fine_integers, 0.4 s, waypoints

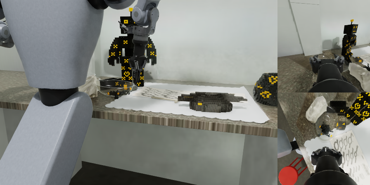R 308 -170 82, 6 13 -99, 91 -42 0, 6. L 416 330 221, 92 -26 -29, -27 -96 -1, 90. Camera -607 -448 270, 93 27 -24, 28 -96 0
30763,-17040,8182,-25785,-16392,-1823,560,41588,33032,22143,23774,-3415,17734,8980

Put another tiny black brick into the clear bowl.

34224,-10265,8266,-22002,-21641,-1215,0,41588,33032,22143,23774,-3415,17734,8980
